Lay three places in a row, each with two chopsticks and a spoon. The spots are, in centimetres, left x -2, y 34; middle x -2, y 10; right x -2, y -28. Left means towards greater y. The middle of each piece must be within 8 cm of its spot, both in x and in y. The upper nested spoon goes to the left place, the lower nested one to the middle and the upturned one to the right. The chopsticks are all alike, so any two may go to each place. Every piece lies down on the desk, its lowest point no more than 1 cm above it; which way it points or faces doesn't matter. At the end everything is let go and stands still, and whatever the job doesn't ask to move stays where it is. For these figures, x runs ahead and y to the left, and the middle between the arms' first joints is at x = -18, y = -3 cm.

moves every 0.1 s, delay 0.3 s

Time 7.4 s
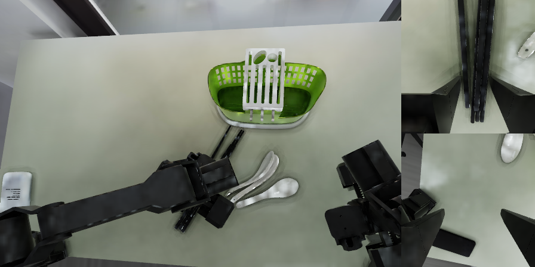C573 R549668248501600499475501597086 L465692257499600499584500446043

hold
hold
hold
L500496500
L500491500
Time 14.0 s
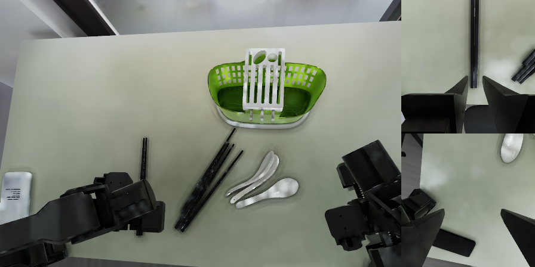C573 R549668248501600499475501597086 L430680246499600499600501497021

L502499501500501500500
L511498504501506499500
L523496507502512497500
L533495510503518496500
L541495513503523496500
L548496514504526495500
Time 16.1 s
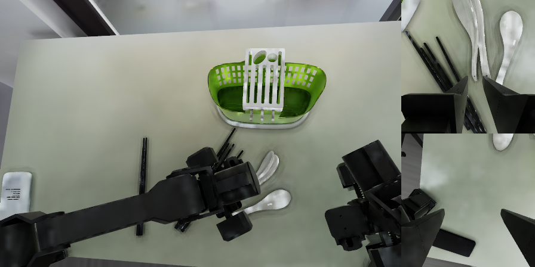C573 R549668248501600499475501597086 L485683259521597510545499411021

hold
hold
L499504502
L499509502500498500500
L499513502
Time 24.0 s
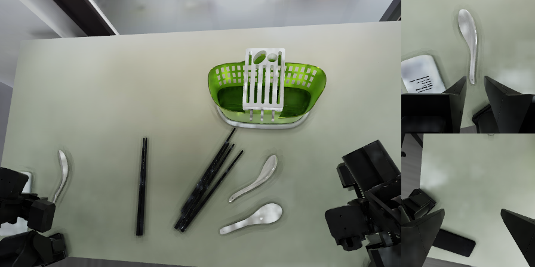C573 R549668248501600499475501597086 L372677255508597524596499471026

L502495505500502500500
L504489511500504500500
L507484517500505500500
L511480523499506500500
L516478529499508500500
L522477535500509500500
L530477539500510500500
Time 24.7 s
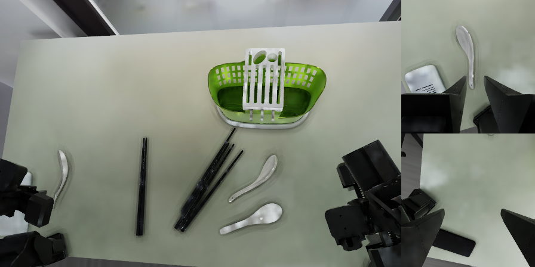C573 R549668248501600499475501597086 L375670262510597524593499464026

L540478541500511501500
L550482542499512501500
L561486540500512501500
L572491535500512500500
L583497528500513500500
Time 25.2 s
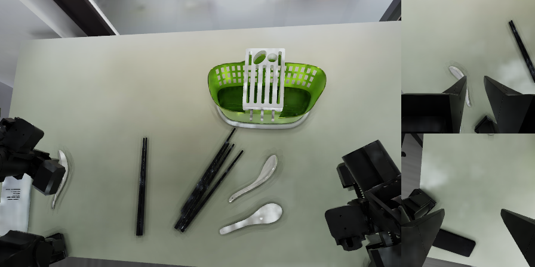C573 R549668248501600499475501597086 L392660281513597519585499447026

L590503519500513500500
L595509507500513500500
L597514494500512500500
L596520482500512500500
L591523472501511500500
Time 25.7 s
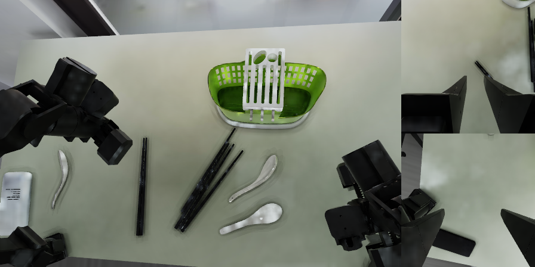C573 R549668248501600499475501597086 L434660293517597515571499429026

L584526463501510500500
L574526458500509500500
L563526456500509500500
L551523459500507499500
L539520464500505499500
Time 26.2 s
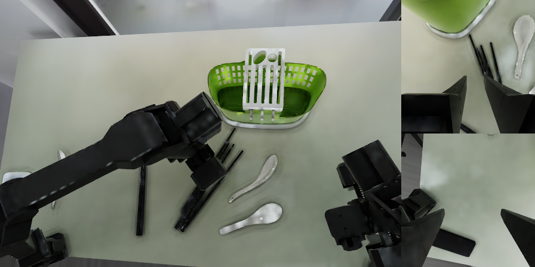C573 R549668248501600499475501597086 L478673278519597512556499417026

L527516472500504500500
L515509483
L505503494
hold
hold
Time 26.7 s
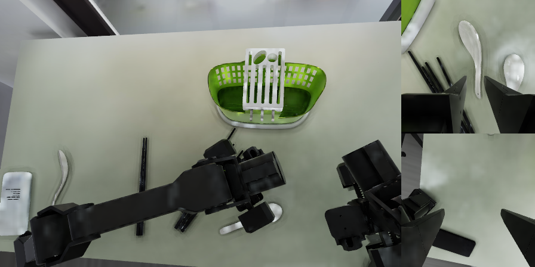C573 R549668248501600499475501597086 L496682262520597510548499412026

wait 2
L501506499
L501511499500501500500
L501515499
L500516500
L500515499
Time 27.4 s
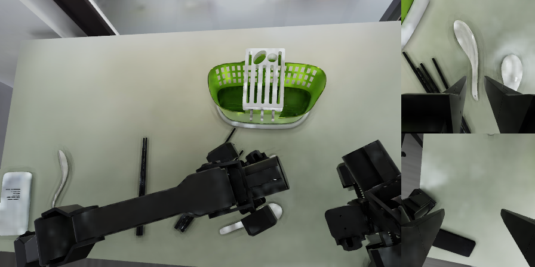C573 R549668248501600499475501597086 L496684262520597510548499412026

L500514499
L500511500
L500509500
L500506500500500500474
L500503500500500500474
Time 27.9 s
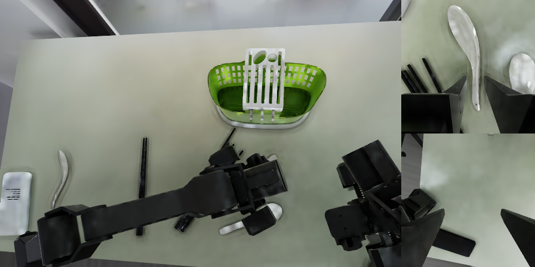C573 R549668248501600499475501597086 L496691261520597510548499412026

L500501500500500500489
L500500500500500500492
L500500500500500500492
L500500500500500500492
L495485501
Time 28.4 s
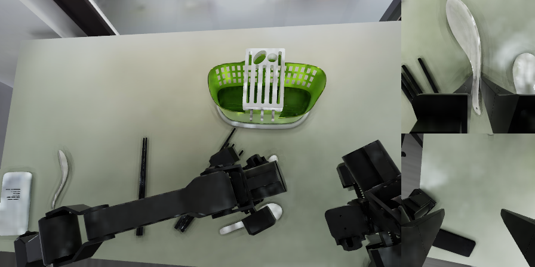C573 R549668248501600499475501597086 L496692261520597510548499412008

L490470502
L489462503
L489462502
L493478501
L498491500
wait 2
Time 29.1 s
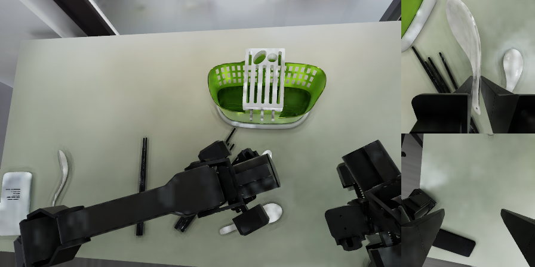C573 R549668248501600499475501597086 L492677263520597511548500412008

hold
L498501500
L493500500500496500492
L485500499500491501492
L477500498500486501492
L469501498499483501492
L463503497499481500492
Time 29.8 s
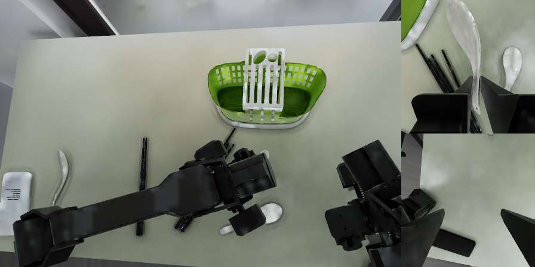C573 R549668248501600499475501597086 L489677262519598511552500415008

L459504496500480500492
L455507495501478500492
L453509494501478500492
L453510494501478499492
L454511494500480500492
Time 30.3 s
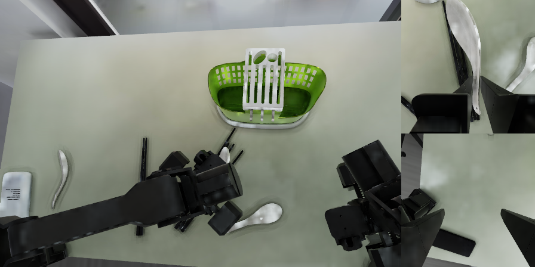C573 R549668248501600499475501597086 L470678260513598517577501436008

L458511495501482500492
L465509495501485499492
L474508496501489499492
L485505497501493499492
L494501500
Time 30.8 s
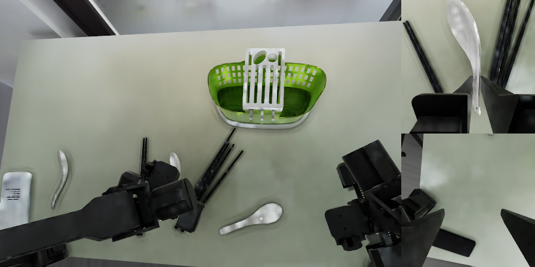C573 R549668248501600499475501597086 L448683257507597522594502465008

hold
hold
hold
hold
hold
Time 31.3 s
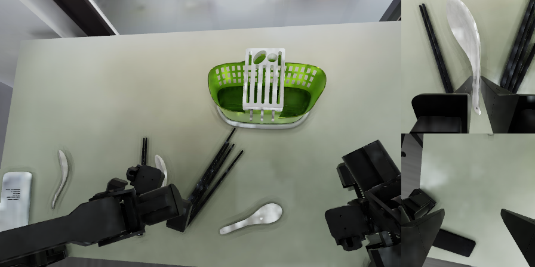C573 R549668248501600499475501597086 L444684256506597523596501471008

hold
L500506500
L501512500
L500516500
L500515500
L500511500
L500509500
L499506500500500500517
L500502500500500500517
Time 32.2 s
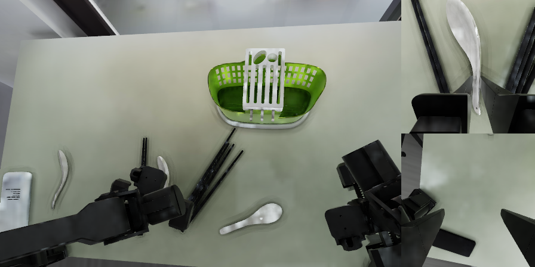C573 R549668248501600499475501597086 L444690256506597523596501471008

L500500500500500500516
hold
hold
hold
hold
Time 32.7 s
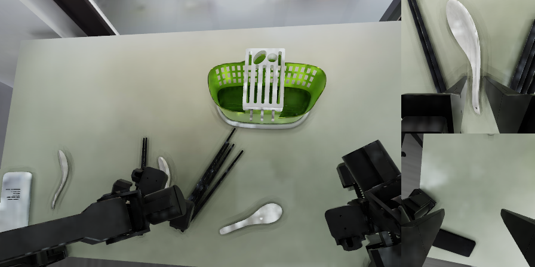C573 R549668248501600499475501597086 L444692256506597523596501471024

L500486500
L500473500
L500465500
L499466500
L501479500
L500494500
hold
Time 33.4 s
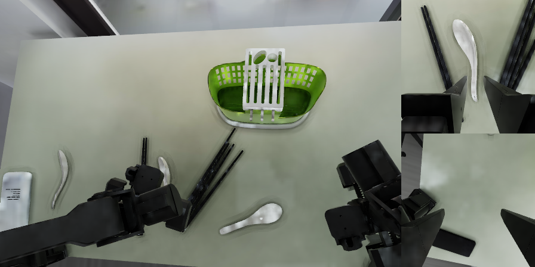C573 R549668248501600499475501597086 L444680256506597523596501471024

hold
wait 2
L503500500499501501500
L511500502496505503500
L522501506493509504500
L530504508491512505500
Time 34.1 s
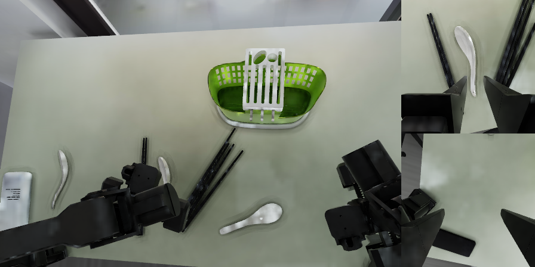C573 R549668248501600499475501597086 L445678256506597523596501471024

L534507510490513506500
L534510510489513505500
L530512510489512504500
L523512508491510502500
L514508505494506501500
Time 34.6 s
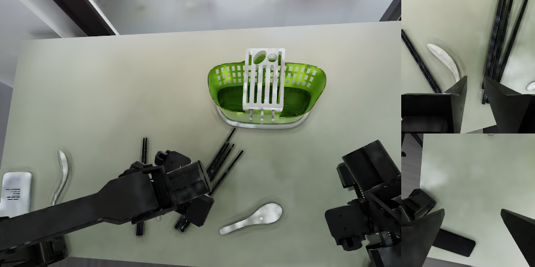C573 R549668248501600499475501597086 L459681261500600507588503452024

L506503502498503501500
hold
hold
hold
hold
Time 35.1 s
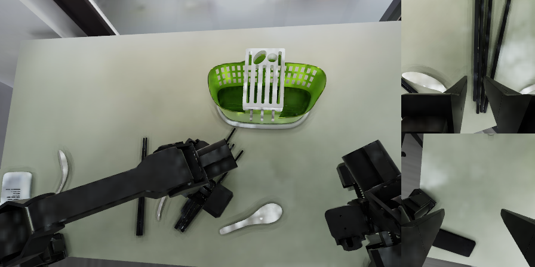C573 R549668248501600499475501597086 L465685262498600498583501444024

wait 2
L499506501500499500500
L497512501
L496512501500498500500
L498510500
L500509499
L500509499
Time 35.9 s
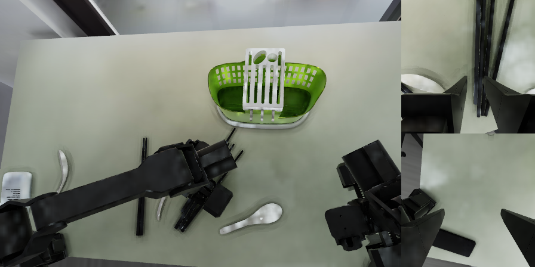C573 R549668248501600499475501597086 L464688263498600498583501445024

L499508500
L496505502
L494502503
L494502503
L493502503
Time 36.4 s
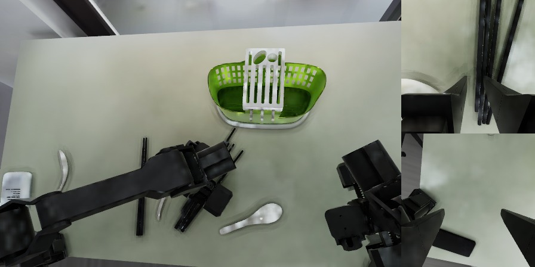C573 R549668248501600499475501597086 L464691263499600498584500445024

L492502503
L493502503
L495502502
L497498501
L497494500
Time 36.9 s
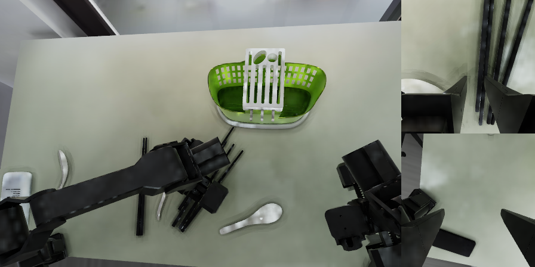C573 R549668248501600499475501597086 L462691265500600498584499446025

L500494499
L503496497
L504498498
L503499497
L503498497
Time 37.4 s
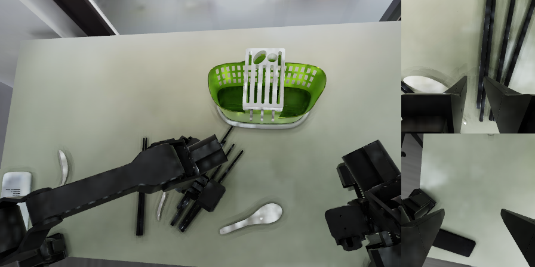C573 R549668248501600499475501597086 L461689265499600498584500445025

L503498497
L503498498
hold
hold
hold
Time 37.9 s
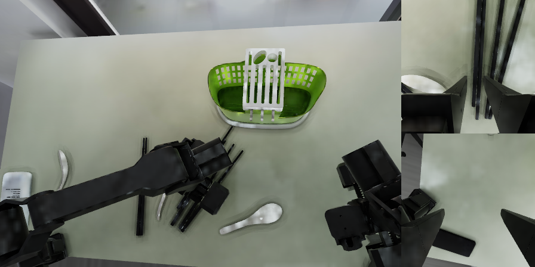C573 R549668248501600499475501597086 L463688264499600498584500445025

hold
L501503499
L501506499
L501507499
L500507499
L500508499
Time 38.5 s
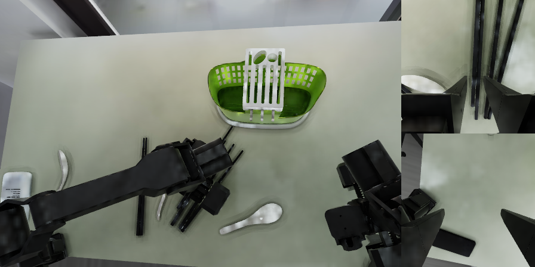C573 R549668248501600499475501597086 L463689264499600498584500445025

L500509500
L499505500500500500482
L500502500500500500482
L500501499500500500494
hold
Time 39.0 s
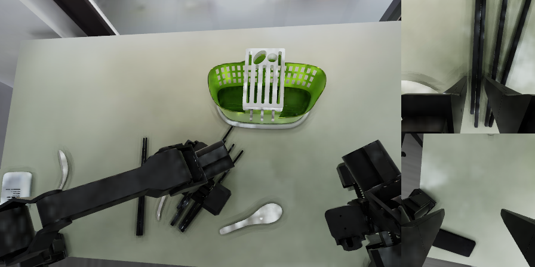C573 R549668248501600499475501597086 L464692263499600498584500445013

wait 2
L494486490500500500504
L488471481
L486463476
L485463477
L491479486
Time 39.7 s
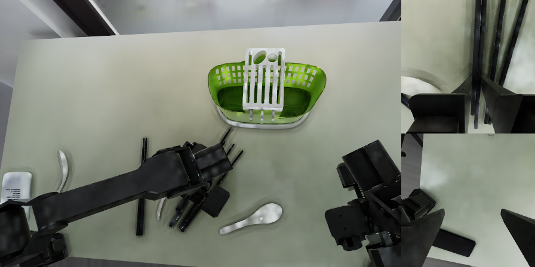C573 R549668248501600499475501597086 L462687260499600498584500445011

L497493495
hold
hold
hold
L495499504
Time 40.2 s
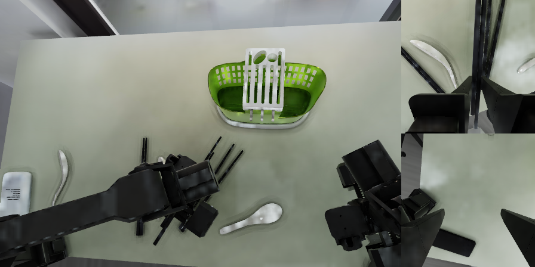C573 R549668248501600499475501597086 L458678254499600498584500445011

L481497515500496500500
L461496526500492500500
L443496532500488500500
L428498530500486500500
L418501523500484500500
L414505512500483500500
L416510500500483500500
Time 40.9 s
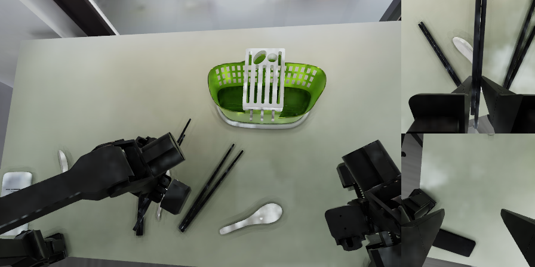C573 R549668248501600499475501597086 L436676266499600498591500459011

L424515489500484500500
L436517482500485500500
L449517480500487500500
L464515482500490500500
L480510487500494500500
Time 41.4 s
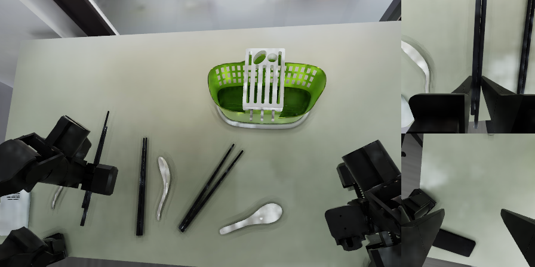C573 R549668248501600499475501597086 L397681265500600498599500488011

L493504495
hold
hold
hold
hold
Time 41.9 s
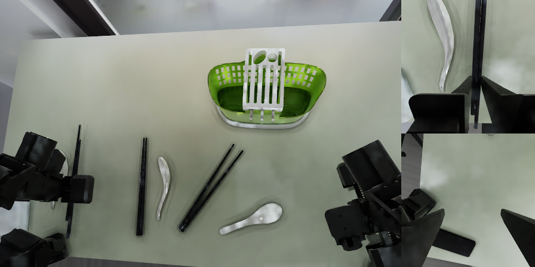C573 R549668248501600499475501597086 L387685259500600498600500497011

hold
L500503500
L500506500
L500507500
L500506499
L500505499
L500505499
L500505500
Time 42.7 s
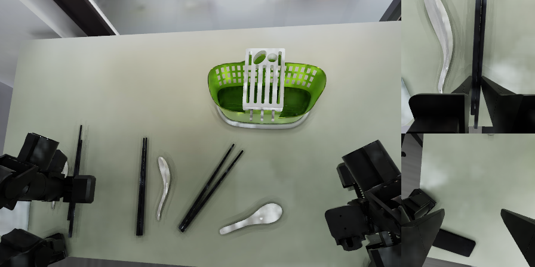C573 R549668248501600499475501597086 L387687259501600499600499497011

L500505500
L500505500
L500505500
L500505500
L500504500
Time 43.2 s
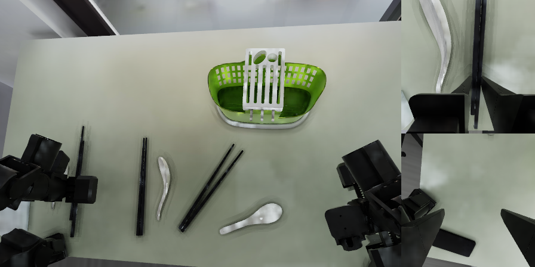C573 R549668248501600499475501597086 L387690259500600498600499497011

L500504499
L499505499
L499505499
L500503499
hold
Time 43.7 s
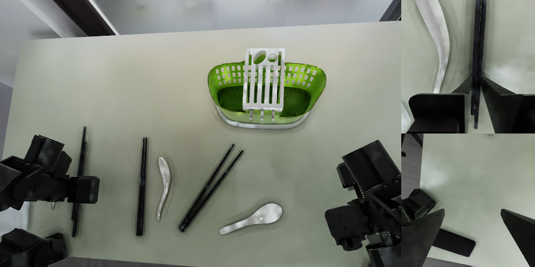C573 R549668248501600499475501597086 L387692259500600498600499497011

hold
hold
hold
L500500500500500500521
L500500500500501500521
L499500500500500500514
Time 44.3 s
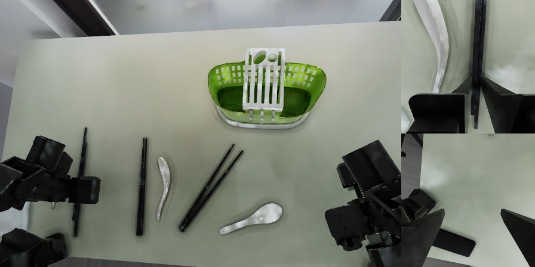C573 R549668248501600499475501597086 L387692259500600498600499497011

hold
hold
hold
hold
L500476500
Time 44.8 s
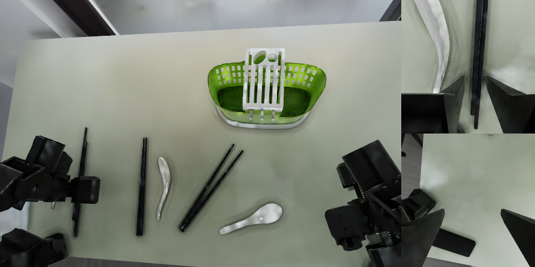C573 R549668248501600499475501597086 L387692259500600499600500497031

L500453500
L501440501
L500441500
L500464501
L500488500
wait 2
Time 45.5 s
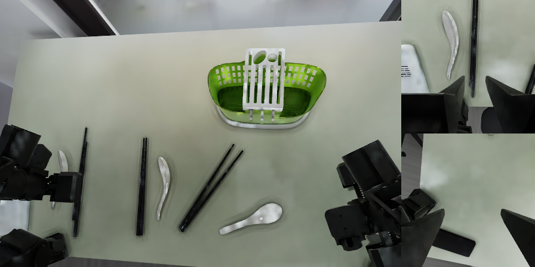C573 R549668248501600499475501597086 L387669259500600498600500497031

hold
R497500502
R487500507500499500500
R473500513500498500500
R458502516500498500500
R445505514500497500500
R434509508500497500500
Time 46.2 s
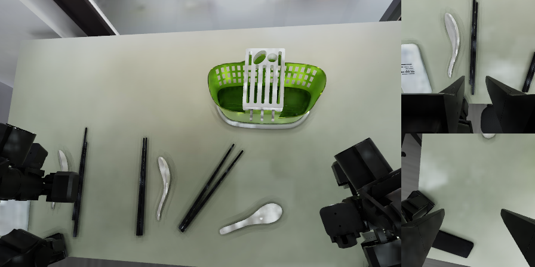C573 R544668251501600499473502596086 L387669260500600498600500497031

R427513498500497501500
R426518488500497501500
R431521479500497500500
R441520475
R456517476500499500500
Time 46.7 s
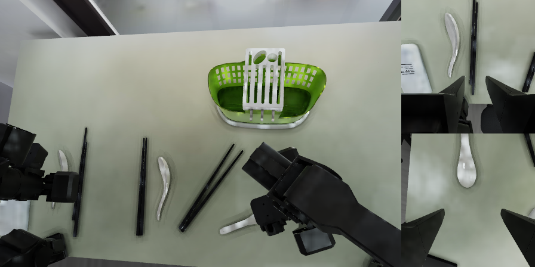C573 R512674252501600499468501595086 L387669260500600498600500497031

R473511484
R489505494
R498501499
hold
hold
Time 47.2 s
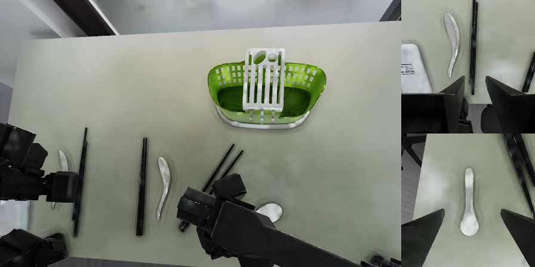C573 R492682243502600499466501594086 L387669260500600498600500497031

hold
R500502500500499500460
R500504499500499500460
R499504498500499500463
R500505498500499500485
R500505498500499500506
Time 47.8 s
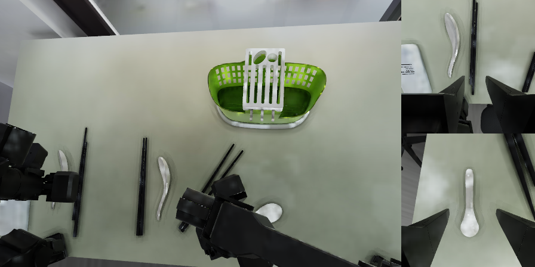C573 R493682243502600499466501594050 L387669260500600498600500497031

R500505498
R499504498
R500503499
R500503500
R500505500
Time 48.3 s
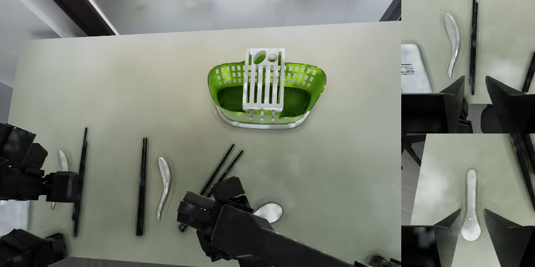C573 R492685242502600499464501593034 L387669260500600498600500497031

R499505500
R500505500
R500505500
R500505499
R500505499
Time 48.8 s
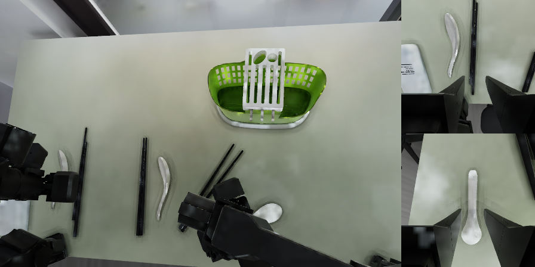C573 R492687242502600499464501593034 L387669260500600498600500497031

R500505500
R500505500
R500505501
R500505500
R500505500
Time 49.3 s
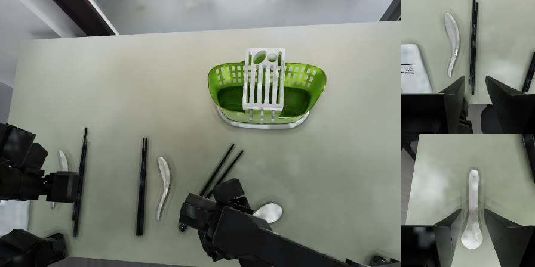C573 R492689241502600499464501593034 L387669260500600498600500497031

R500505500
R500505500
R500505500
R500504500
R500504500
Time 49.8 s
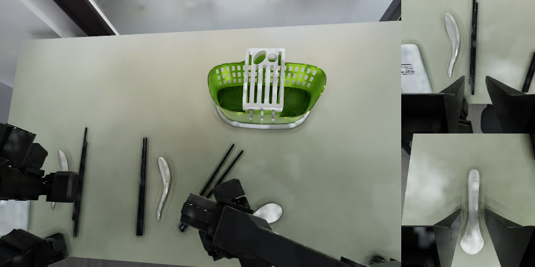C573 R493691241502600499464501593034 L387669260500600498600500497031

R500500500
R500500500
hold
hold
R500498500
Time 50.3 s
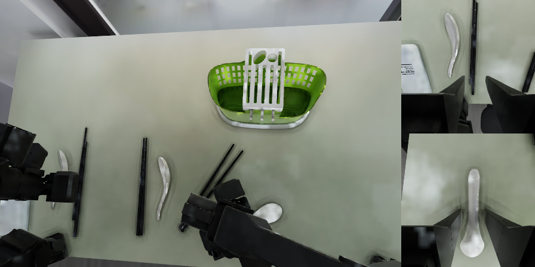C573 R492692241502600500464501593034 L387669260500600498600500497031

R500495500
R499496500
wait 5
R500500500500500500473
R500500500500500500473
R500500500500500500487
